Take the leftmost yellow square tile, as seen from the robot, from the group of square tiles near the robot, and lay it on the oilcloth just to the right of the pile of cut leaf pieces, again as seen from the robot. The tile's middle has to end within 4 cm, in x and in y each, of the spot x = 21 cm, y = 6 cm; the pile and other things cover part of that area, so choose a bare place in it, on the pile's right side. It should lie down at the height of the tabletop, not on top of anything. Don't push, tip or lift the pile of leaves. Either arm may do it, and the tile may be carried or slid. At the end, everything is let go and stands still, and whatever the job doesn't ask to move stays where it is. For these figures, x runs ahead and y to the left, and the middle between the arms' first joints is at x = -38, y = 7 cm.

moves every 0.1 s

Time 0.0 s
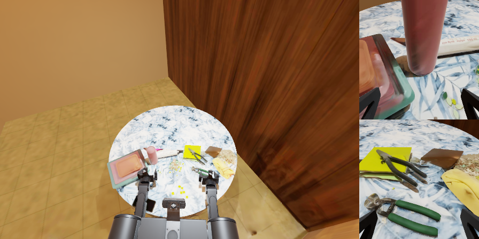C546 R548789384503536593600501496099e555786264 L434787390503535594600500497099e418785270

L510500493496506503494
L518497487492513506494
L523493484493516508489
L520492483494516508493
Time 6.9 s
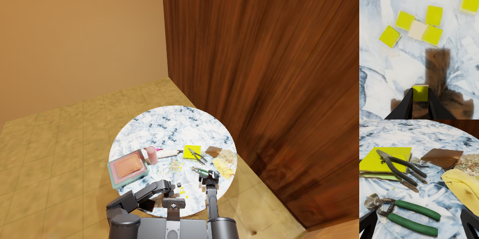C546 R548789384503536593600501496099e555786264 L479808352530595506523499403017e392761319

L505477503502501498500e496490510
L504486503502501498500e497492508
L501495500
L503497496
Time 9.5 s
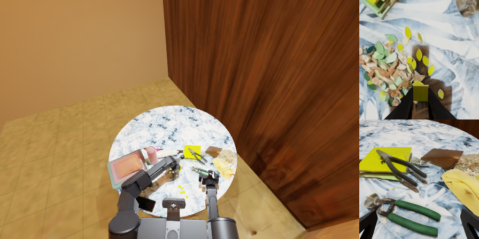C546 R548789384503536593600501496099e555786264 L489799400525595518558500418017e413748345

L504500542500490500500
L503501543500490500500
L502503540499490501500
L502506537499490501500
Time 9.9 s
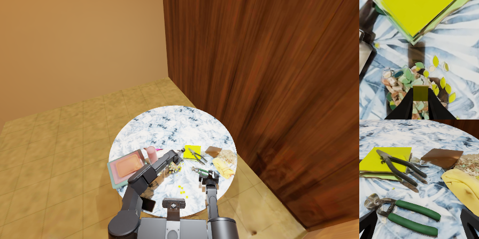C546 R548789384503536593600501496099e555786264 L491800413523595521566500425017e422744351

L502509532499491501500
L500510526499492501500
L498509521499493501500
L498507517499495501500
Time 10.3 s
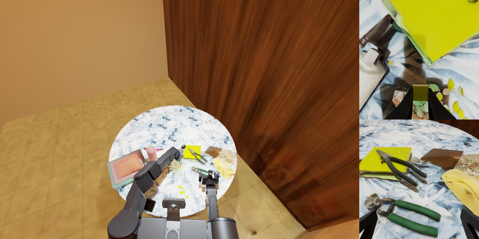C546 R548789384503536593600501496099e555786264 L493803423522595522572500431017e431739355

L498504512499496501500
L499505507
L500506504
L500507502
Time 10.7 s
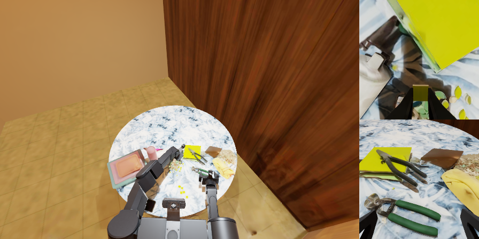C546 R548789384503536593600501496099e555786264 L493805425521595522574500433017e435738356

L500507502
L501507501
L501507501
L501507500
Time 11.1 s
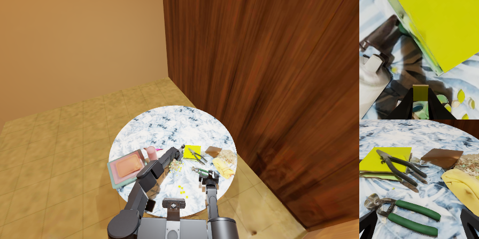C546 R548789384503536593600501496099e555786264 L493807425521595523574499433017e436738356

L501505500
L501504500
L501503500
L501503500
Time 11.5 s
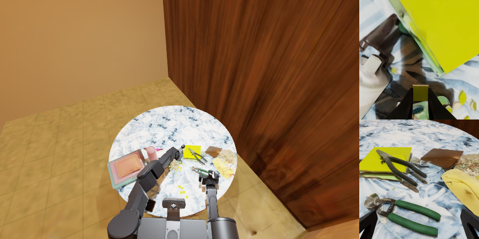C546 R548789384503536593600501496099e555786264 L493808425521595523575499433017e436738356

L502502500
L501502500
hold
hold
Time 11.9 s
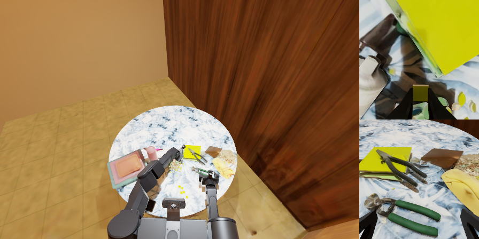C546 R548789384503536593600501496099e555786264 L493808425520595522574500433017e437738356

hold
hold
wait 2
L502502501
L503505501
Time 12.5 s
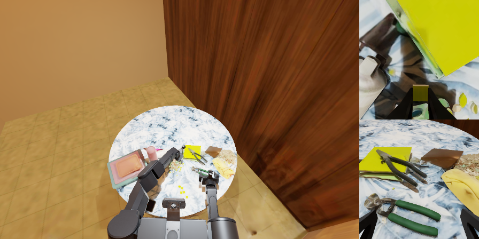C546 R548789384503536593600501496099e555786264 L493809425520595522575500433017e438738356

L503506501
L501506501
L498504501
L497506500
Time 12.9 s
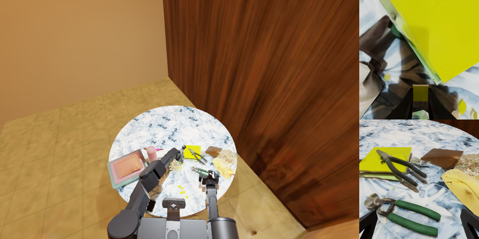C546 R548789384503536593600501496099e555786264 L494811425521595522575499433017e440738356

L498508500
L497509498
L500500500500500500500
L500500500
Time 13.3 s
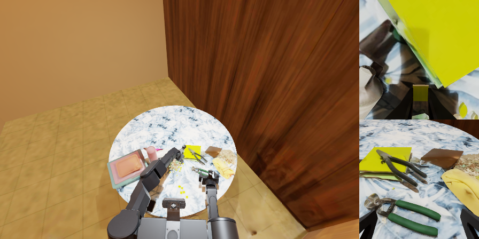C546 R548789384503536593600501496099e555786264 L495811426521595523575500433017e441737356

hold
L500502498
L500501499500500500514
L500501499500500500514
L500501499500500500510
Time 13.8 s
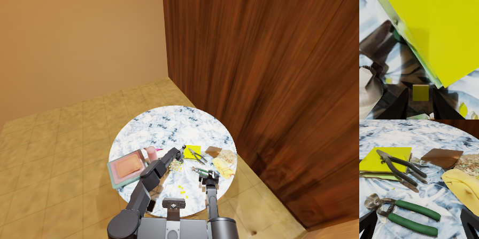C546 R548789384503536593600501496099e555786264 L495811427521595523575500433029e441737356

hold
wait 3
L499494499
L500487499
L501473497
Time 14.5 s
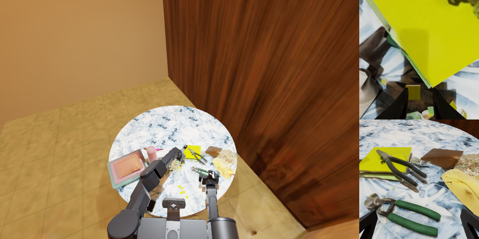C546 R548789384503536593600501496099e555786264 L498807425521595523574500433030e440737356

L492466497
L487457495501500498526
L489451492501500498526
L497465495502501497516
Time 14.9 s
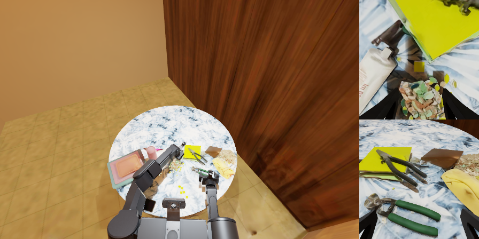C546 R548789384503536593600501496099e555786264 L493793423519595523574501433054e430738355

L501484499502502497500
L500497500
L497499501
L497499501
L497499501
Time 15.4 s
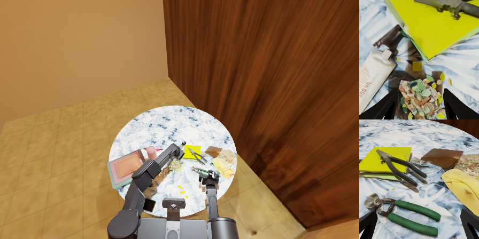C546 R548789384503536593600501496099e555786264 L494791422521595524574501432055e428737355

L497499501
L497499501
L497499501
hold
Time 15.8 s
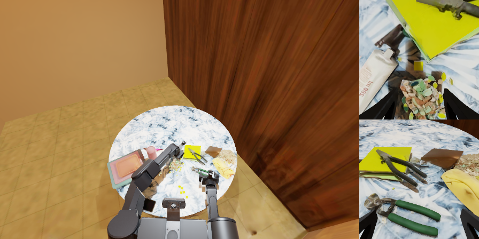C546 R548789384503536593600501496099e555786264 L493790423521595524574500433055e428737355

hold
hold
hold
hold
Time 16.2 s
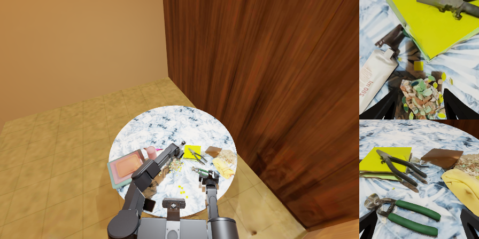C546 R548789384503536593600501496099e555786264 L493790423521595524574500433055e428737355

hold
hold
hold
hold
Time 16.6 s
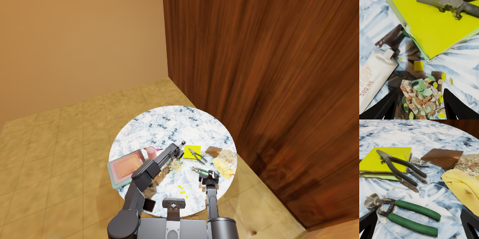C546 R548789384503536593600501496099e555786264 L493790423521595524574500433055e428737355

hold
hold
hold
hold
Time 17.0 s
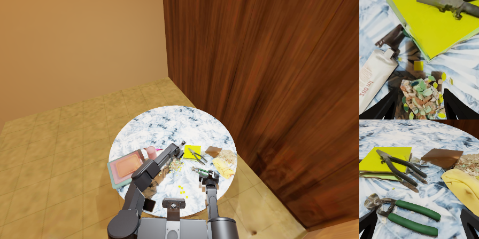C546 R548789384503536593600501496099e555786264 L493790423521595524574500433055e428737355

done
